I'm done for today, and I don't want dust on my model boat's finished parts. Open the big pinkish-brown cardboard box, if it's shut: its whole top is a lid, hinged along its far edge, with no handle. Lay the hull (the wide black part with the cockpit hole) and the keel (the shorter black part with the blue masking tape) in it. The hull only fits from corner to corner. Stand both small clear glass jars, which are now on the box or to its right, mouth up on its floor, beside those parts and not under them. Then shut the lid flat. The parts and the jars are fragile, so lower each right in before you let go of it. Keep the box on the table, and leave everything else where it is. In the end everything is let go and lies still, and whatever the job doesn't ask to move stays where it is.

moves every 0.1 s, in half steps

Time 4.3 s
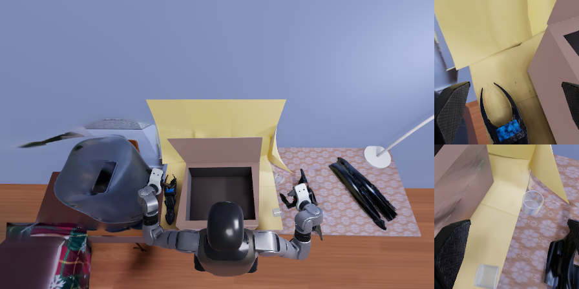C562 R574762329471560575594502534082e575759267 L436764349533560573592496462082e428755280

R489510515493486495500
R479518530487472491500
R469526539483462487500
R465530537481458488500
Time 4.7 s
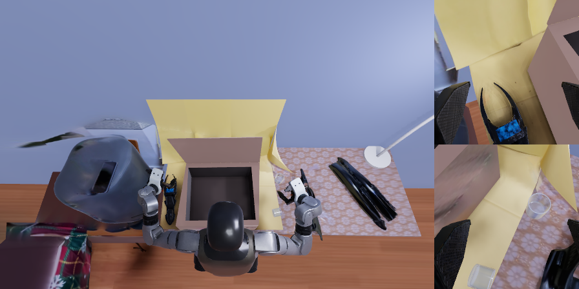C562 R571765334464567565587500549082e577756272 L436764349533560573592496462082e428755280

R465534533481458488500e521458530
R467534531481458488500e521452532
R464534529483456489495
R464534529485456489495
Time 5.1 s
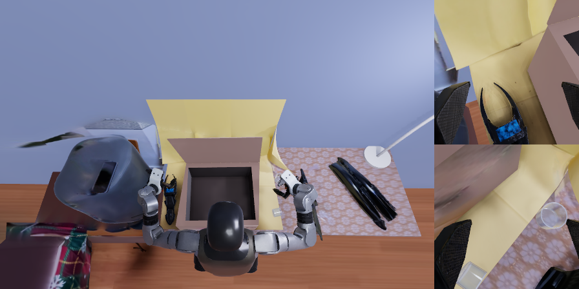C562 R565770339456577547572499569079e580749278 L436764349533560573592496462082e428755280

R474538520487456489500
R479540516487456487500
R489540511491456489500e499474532
R495538509493456489500e499474530
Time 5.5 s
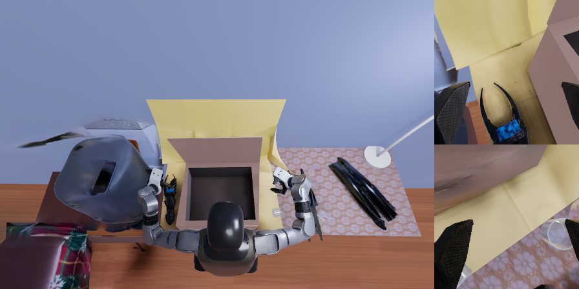C562 R562777342453583530554500584077e580746285 L436764349533560573592496462082e428755280

R498540496495454492495
R499538494500454496495
R510538481504454498500
R518534474510454499500
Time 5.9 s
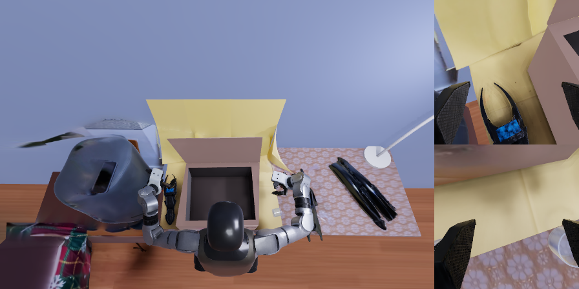C562 R563786339449585513526501597073e579745288 L436764349533560573592496462082e428755280

R524526458516454503500e509492483
R525520444519456506500e515488471
R515504461517470509500
R507492461517478513495
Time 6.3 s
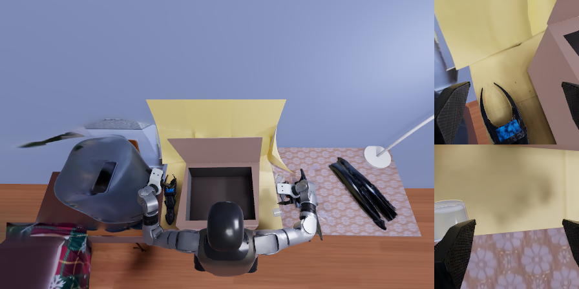C562 R568791329446584505503497600072e580745284 L436764349533560573592496462082e428755280

R514484451519480514495
R515480442519480514500
R506476473519486512500e510478479
R504474482515490511500e509474485
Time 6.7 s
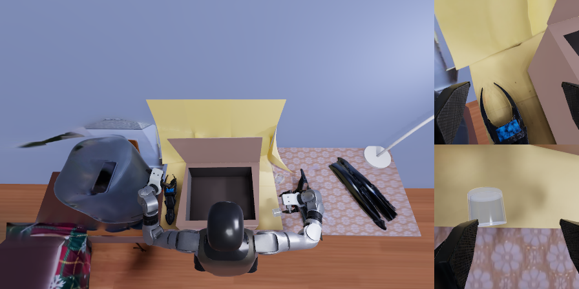C562 R570791319441581503493491599068e582743278 L436764349533560573592496462082e428755280

R504478478511494511500
R503482472509494511500
R504480480509496509500
R505478490511496507500
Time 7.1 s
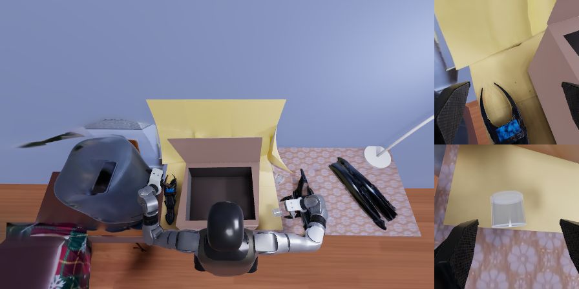C562 R571789312437578502489488599068e583741275 L436764349533560573592496462082e428755280

R505480493509498505500e504480498
R506482497509500505500e504478502
R504488496507500505500
R502492496505500506500
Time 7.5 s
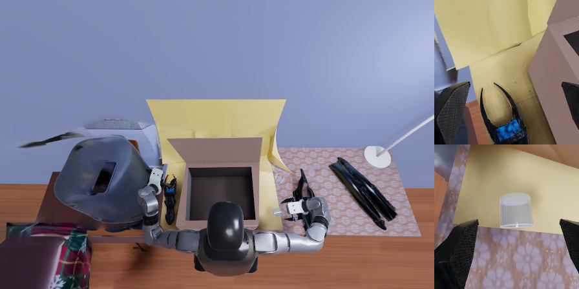C562 R572788310435576502486487598068e584738274 L436764349533560573592496462082e428755280

R504490496504500504500
R506488495
R504488500504502504500
R503488506506502503500
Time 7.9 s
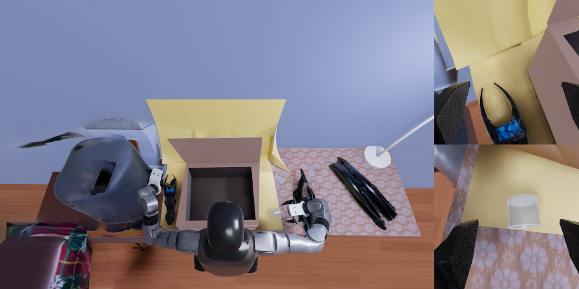C562 R572788307434575500485487598068e584738274 L436764349533560573592496462082e428755280

R503490510506502501500e501488506
R503492510506504501500e501488506
R503494508
R503494508
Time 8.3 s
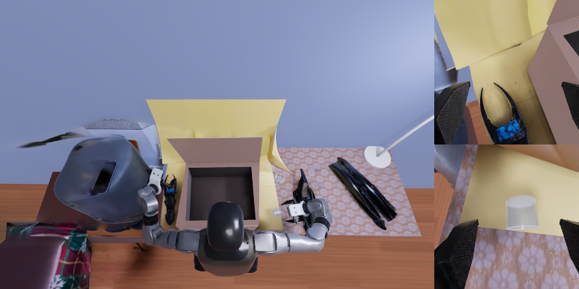C562 R572787308434575501485486598068e584737274 L436764349533560573592496462082e428755280

R503492508
R503492510
R503492510
R503494510
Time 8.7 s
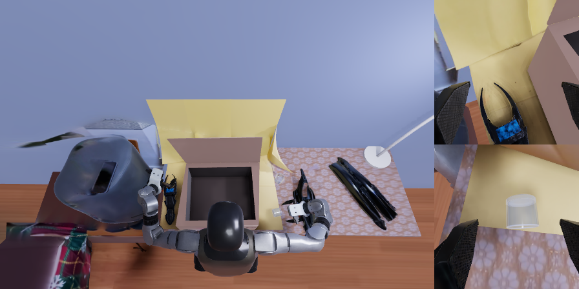C562 R572787308434575501486486598068e584737274 L436764349533560573592496462082e428755280

R503494508
R501492508
R503492508
R503494508
R503492510
R501492510
R501492510
R503492510
R503494510
R503494510
R503492508
R503494508
R503494508
R503492508
R503492510
R503492510
R493516517
R486534523
R488538521
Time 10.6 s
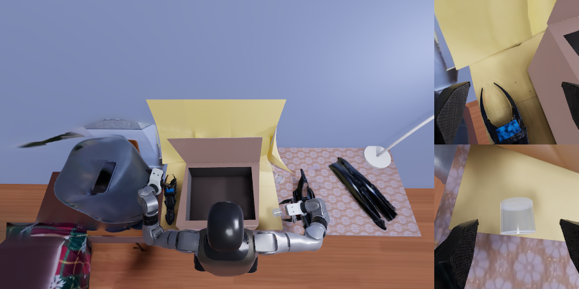C562 R570790309433574502486484598068e583740275 L436764349533560573592496462082e428755280

R493532513
R495528510
R495524510
R495520510
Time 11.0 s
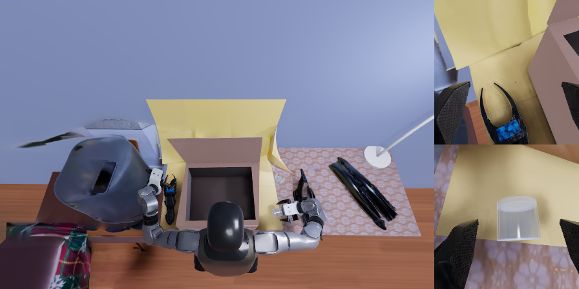C562 R568797311434575502486485598068e582744277 L436764349533560573592496462082e428755280

R497514508
R497512508
R499508508
R499506508e499498512
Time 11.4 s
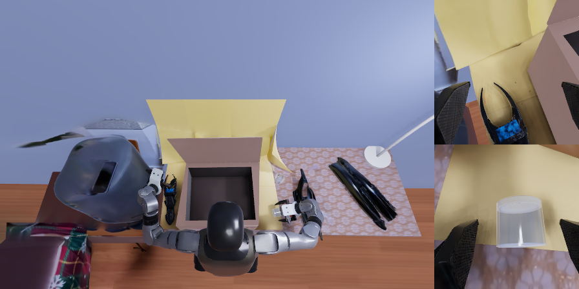C562 R567800311434575502486485598068e581746278 L436764349533560573592496462082e428755280

R499506510e499496512
R499506508
R501504508
R499500508502504502494
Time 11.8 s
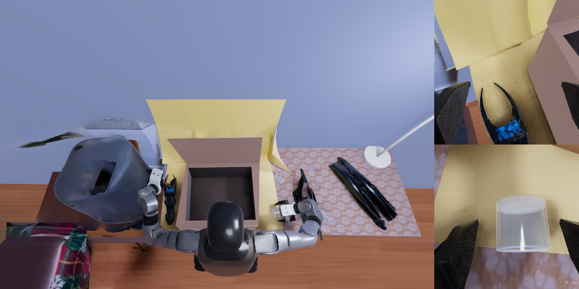C562 R566801311434575501485485598067e581746279 L436764349533560573592496462082e428755280

R501496510502504502494
R501496510502502500489
R503494510504502500489
R503494508504502500489
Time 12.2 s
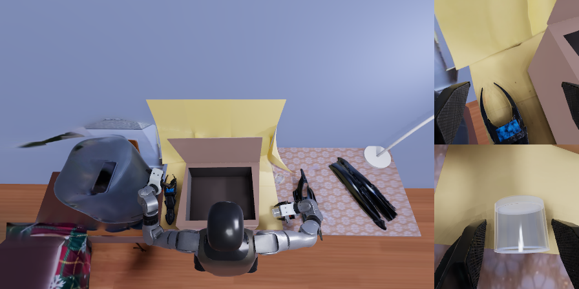C562 R566802311434575502486485598052e581746279 L436764349533560573592496462082e428755280

R503496508504502500489
R505496506502502500489
R505494506502502500489
R503494508502502502489
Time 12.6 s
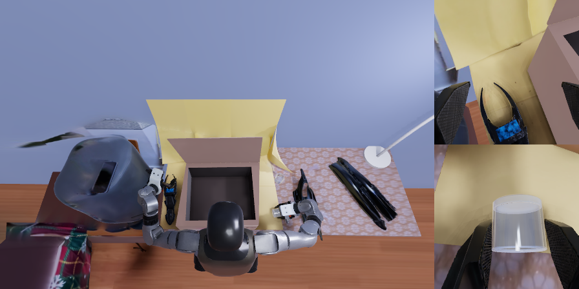C562 R566802311434575501485485598041e581746279 L436764349533560573592496462082e428755280

R501494508502504502489
R503494510504504502494
R503494508504504502494
R503494510504504500494
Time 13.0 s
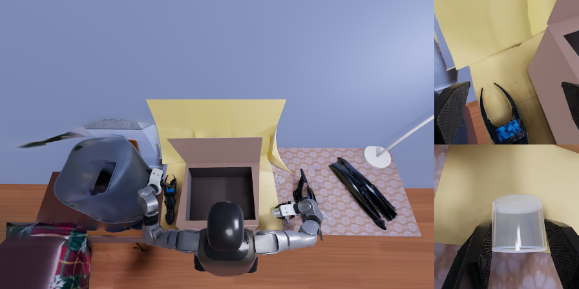C562 R566802311434575502485485598041e581746279 L436764349533560573592496462082e428755280

R501494510504504502504
R503496508
R505496508
R503494508
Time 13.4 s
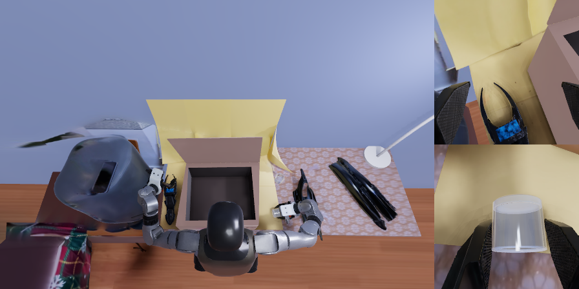C562 R566802311434575502486485598041e581746279 L436764349533560573592496462082e428755280

R503494508
R503494510
R503494508
R503494508
R503494508
R503496508
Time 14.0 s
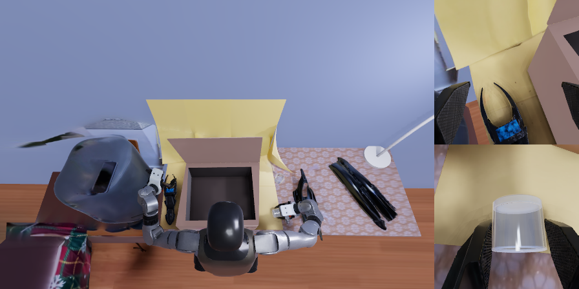C562 R566802311434575502486485598041e581746279 L436764349533560573592496462082e428755280

R503496508
R505494508
R505494508
R503494508
R503494510
R503494508
R503494508
R503494510
R505496508
R503494508
R501494510
R503494508
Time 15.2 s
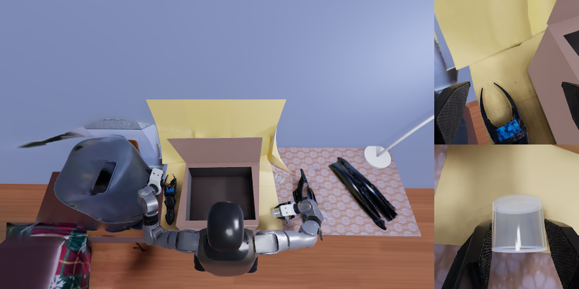C562 R566802311434575502486485598041e581746279 L436764349533560573592496462082e428755280

R503494508
R503494510
R501468516512492505500
R500440520523480510500
R488434545535476511500
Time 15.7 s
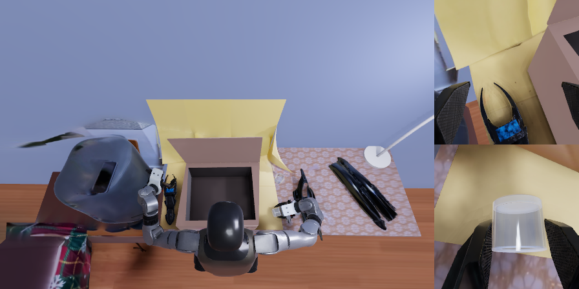C562 R565797312431573500478479595041e581746280 L436764349533560573592496462082e428755280

R480444566541476508500
R475454577541480504500
R475458577538482501500
R483466560530488499500
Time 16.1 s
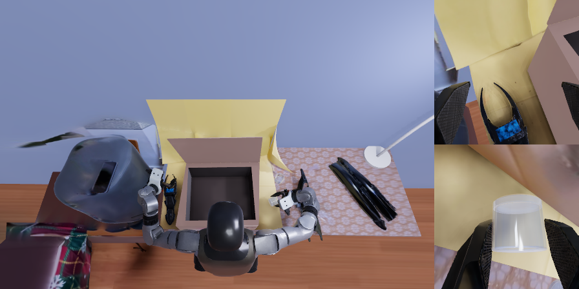C562 R560789324429570506466458584041e579746287 L436764349533560573592496462082e428755280

R481458560530486495500
R480442570536484493500
R477422576541480490500
R478412574541480490500
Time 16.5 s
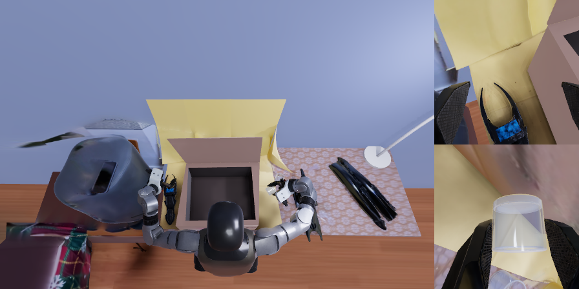C562 R557780336432572513454445569041e577742294 L436764349533560573592496462082e428755280

R474406565539480488500e493446535
R469402559539478486500e493440531
R444418545531474483500
R419430541527472484500
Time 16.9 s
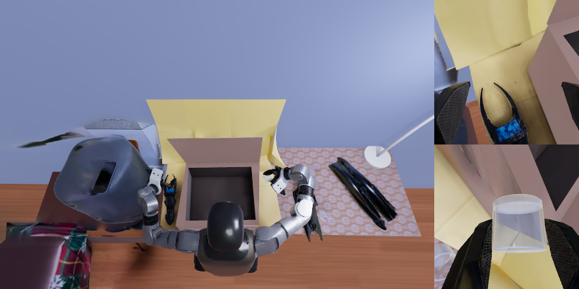C562 R550765346437576518439437548041e575734299 L436764349533560573592496462082e428755280

R413454534520478482500
R414474528515484483500
R416486522513488483500
R441484517511494489500
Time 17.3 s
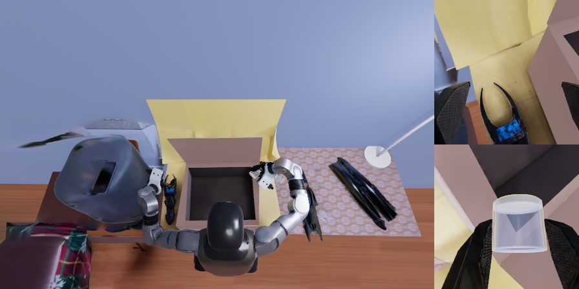C562 R536762350445582517426443536041e573731303 L436764349533560573592496462082e428755280

R445498511511498487500
R437512510510498481500
R424518509512496477500
R428528506514500473500
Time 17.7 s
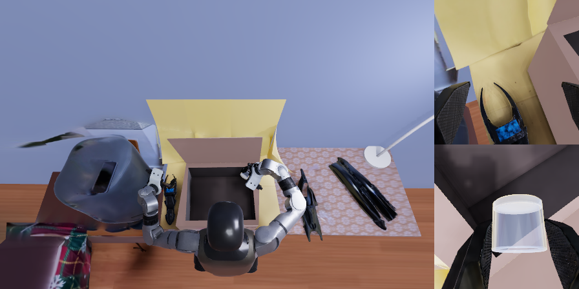C562 R526767350457588519418453533041e570732306 L436764349533560573592496462082e428755280

R436536504517504468500
R452524504516504476500
R459520508518504474500
R463526511519506468500
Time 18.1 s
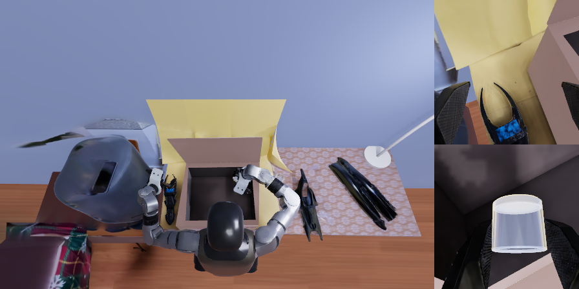C562 R517775349474593525411466531041e565735310 L436764349533560573592496462082e428755280

R459530510525508464500
R469530513529510463500
R475528514533510465500
R481526516533508465500
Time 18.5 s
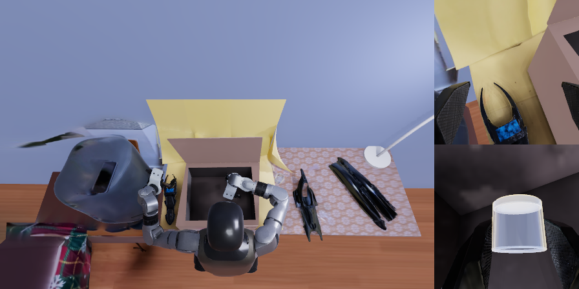C562 R512784349497592538406484531041e555739314 L436764349533560573592496462082e428755280

R485530517535508467500e443506519
R490534519537506467500e441506515
R500520518526506478500
R501520516521504486500
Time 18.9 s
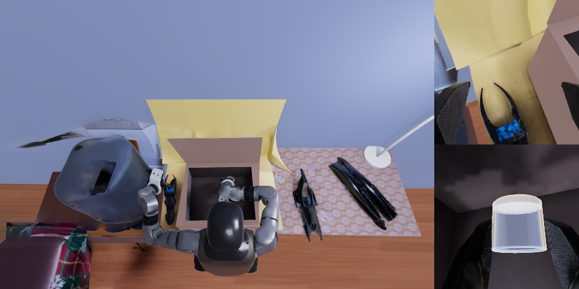C562 R510791350514584552405496531041e547742316 L436764349533560573592496462082e428755280

R501516516517502490500
R495520514517500490500
R495514516515500493500e474500504
R493504515512500497500e478490506
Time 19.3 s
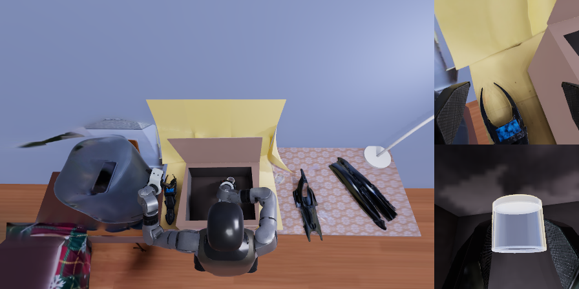C562 R511796351519579558405500531041e544744316 L436764349533560573592496462082e428755280

R495502512510500497500
R495504509506500499500
R493504509506500499500
R495502510508500499500
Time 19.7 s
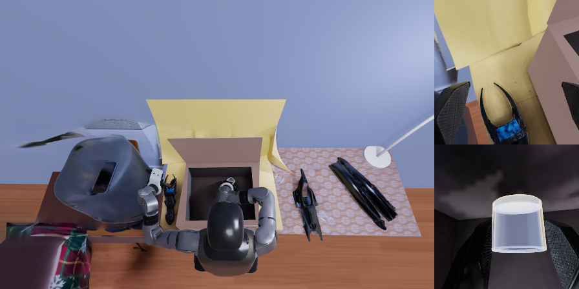C562 R511799351521578559405502531041e542745316 L436764349533560573592496462082e428755280

R493500511508500499500
R493500513508500501500
R491498511506498501500e486490505
R491496509e488488505
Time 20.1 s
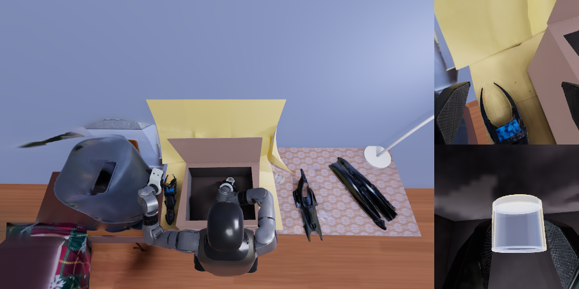C562 R511799352521576562405501530041e541745316 L436764349533560573592496462082e428755280

R496496504
R496494504
R496494504
R496494504
R496494504
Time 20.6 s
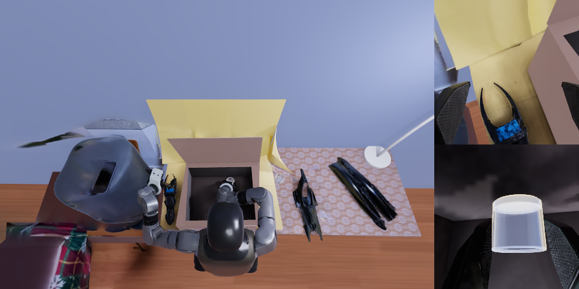C562 R511800352521576562405501530041e540745316 L436764349533560573592496462082e428755280

R496494504
R496494504
R496494504
R496496502
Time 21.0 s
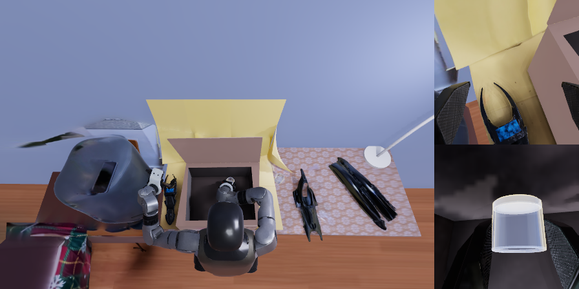C562 R511799352521576562405501530041e540744316 L436764349533560573592496462082e428755280

R496496502
R496496502
R498498502
R496498502
R496498500
R498498500
hold
R496498500
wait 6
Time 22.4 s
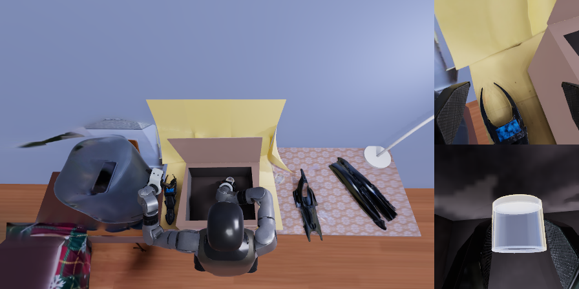C562 R510799352521576562405501530041e540744316 L436764349533560573592496462082e428756280

R500498502502500500517 L495510490494494501500
R500498502502500500517 L490522481488488501500
R500498502502500500511 L488528475486482501494
L488528473486480501494
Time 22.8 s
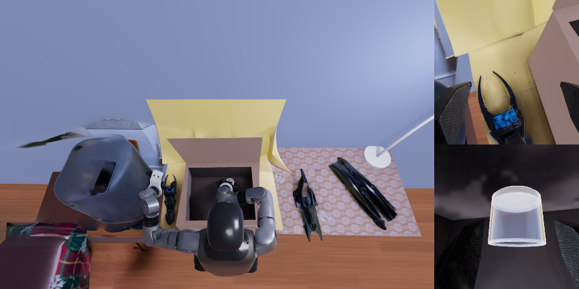C562 R510799352521576562405501531057e540744316 L435768346529565571594493467078e428756279

R495470494499504512500 L486526473486480501493
R493442487500508526500 L484526475486482501500
R492446483498508526500 L488518483490486501500
R494456482498512528500e524468504 L490522481488486501500
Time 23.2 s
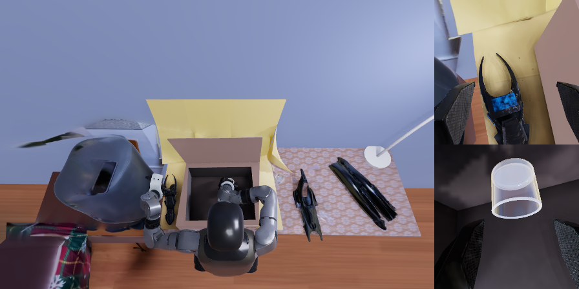C562 R510791351515577562407489535057e545740317 L434772342522570568597492477073e429757277

R501456488499516532500e526470502 L490526477488482501500
R513458489497524538495 L491530471486480501493
R515466487495524539495 L501528470486484497493
R513466491498524540494 L508524473487484493493
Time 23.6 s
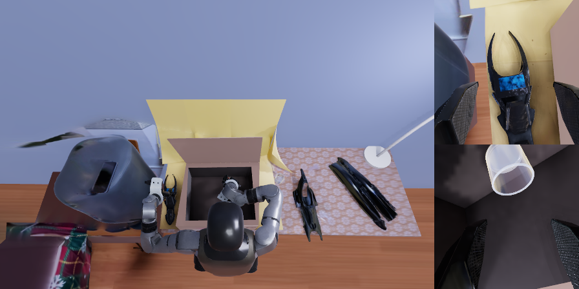C562 R513784350507580560417471548052e551737316 L431777337512576563599493490066e427756273

R515466493497526538500 L508526473489484493500
R518464494499526538500e535488489 L507528471490484495495
R518464494499526538500e535488487 L507528471490484495500
R522464494499528536495 L505528471490484495495
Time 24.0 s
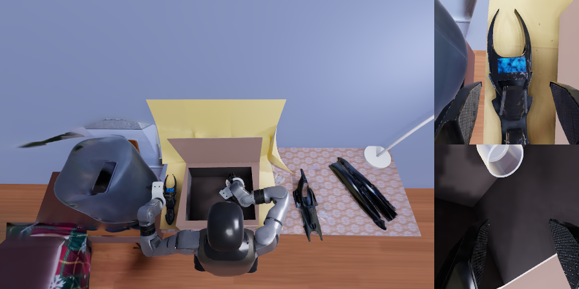C562 R517778349499580560435454560049e558735314 L431782332507580559600491501060e428757270

R522462498499528538495 L505528471490482495500
R526460502501528536494 L504520482494488497500
R529458505501530536500 L507508489498496496500e492484479
R529456509503530534495 L502502496e486472477
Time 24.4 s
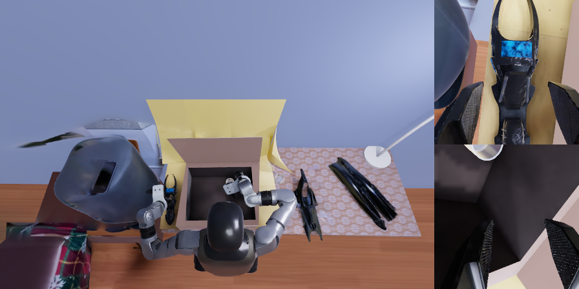C562 R522771350493579561458442570042e564735310 L431786329502583556599492508057e429757267

R533456513503532534500 L506500501
R539456515503532534500 L511498507
R541456514503532534500 L506500501
R549460514503534532494 L504500500e489474487
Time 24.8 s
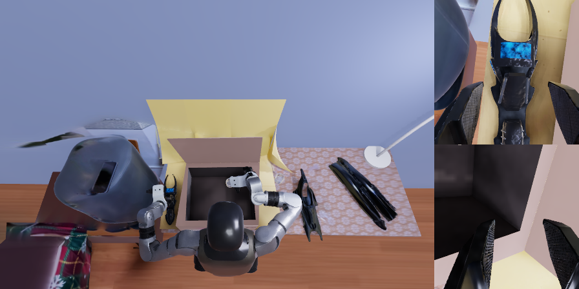C562 R529764352491576564486436575038e569736306 L431785329503582556599491508057e427755265

R553464513503534530494 Le486468483
R563476510502536528500 L506500501
R567484508502536526500 L509498505
R575494507500538526500 L506498501
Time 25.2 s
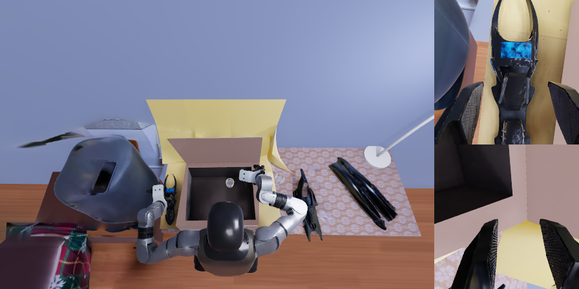C562 R540761354493575566513435575034e573738301 L431785329503582557599491508057e426751264

R577498505500538526500 L504500500
R581502503500540524500 Le493484495
R582504501502540522500 Le493482493
R584508495500540520500
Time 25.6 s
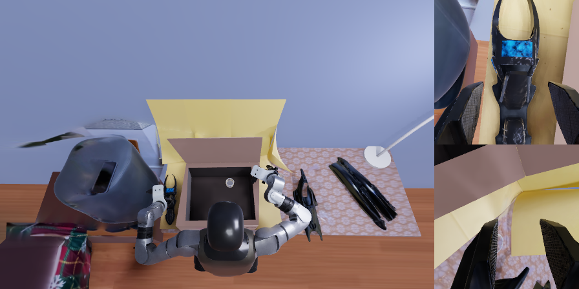C562 R553764353498576565540441570034e577742294 L431786329503583556599492508057e425749263

R585512490500538520500 L504498502
R560504495501526514500
R558504493501526514500
R563510486499528514500
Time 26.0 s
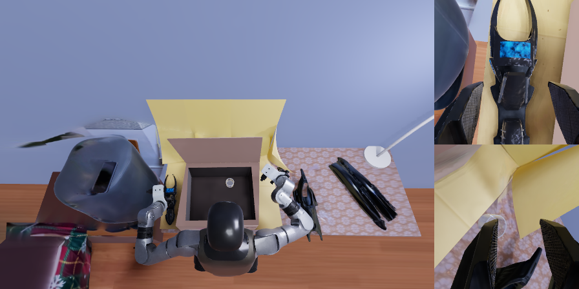C562 R565766352503576564558446561034e578745289 L431786329503582557599491507057e425749263

R557512485497524512500
R557510485499524512500
R565512480499528514500
R557514481499526512500
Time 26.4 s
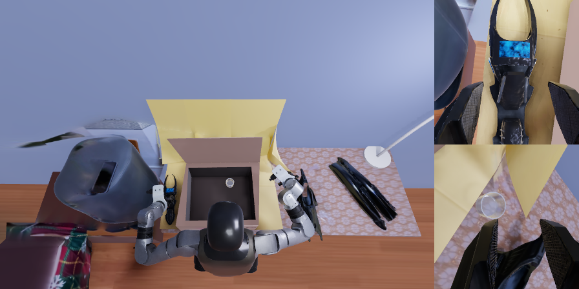C562 R575769348507578562572453551034e579748284 L431785329504582557599490508057e425749263

R558510479501526512500
R566514474501528514500
R560514475499524512500
R560510473501524512500
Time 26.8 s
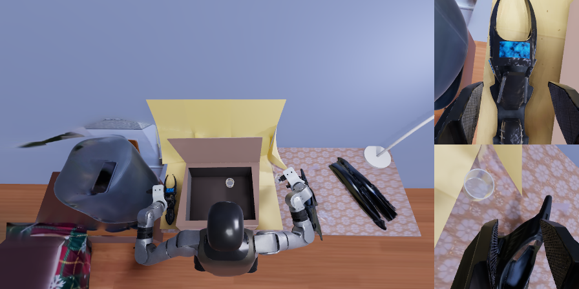C562 R586772344510579561584460538034e579751279 L431785329504582557599490508057e425749263

R563514466501526512500
R557516469501524512500
R557516469501524512500
R559520465501524512500
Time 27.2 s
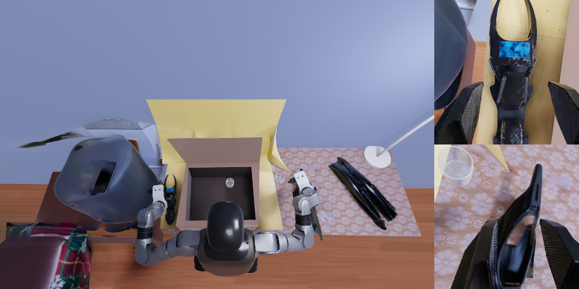C562 R594774340512579560591467525034e579753276 L431785329504582557599490508057e425749263

R559522463499524512500
R550520471501520508500
R538522479501514506500
R530522479498510504500
